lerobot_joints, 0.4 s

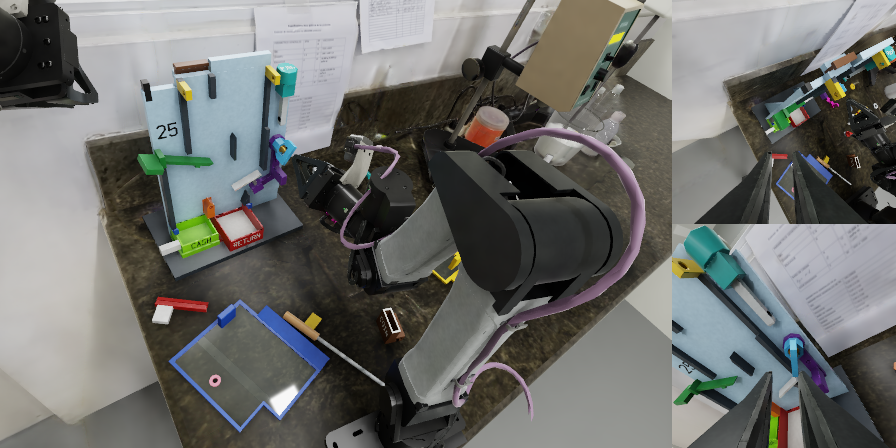R joints -9 96 21 74 -25 37, 400 -224 186, 96 27 -2, 20 -76 -62, 21. L joints -19 98 113 -68 15 -9, 384 57 341, 46 -43 -78, -32 -90 30, 17. Camera -34 6 597, 54 -41 -74, -41 -89 20
{"right_j1.pos": -9.5, "right_j2.pos": 95.8, "right_j3.pos": 20.6, "right_j4.pos": 74.3, "right_j5.pos": -25.2, "right_j6.pos": 37.5, "right_grip.pos": 24, "left_j1.pos": -18.5, "left_j2.pos": 97.9, "left_j3.pos": 112.8, "left_j4.pos": -68.3, "left_j5.pos": 15.1, "left_j6.pos": -9.2, "left_grip.pos": 19}

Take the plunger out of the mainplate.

{"right_j1.pos": -19.1, "right_j2.pos": 83.0, "right_j3.pos": 29.8, "right_j4.pos": 46.9, "right_j5.pos": -50.3, "right_j6.pos": 21.9, "right_grip.pos": 24, "left_j1.pos": -18.5, "left_j2.pos": 97.9, "left_j3.pos": 112.8, "left_j4.pos": -68.3, "left_j5.pos": 15.1, "left_j6.pos": -9.2, "left_grip.pos": 18}
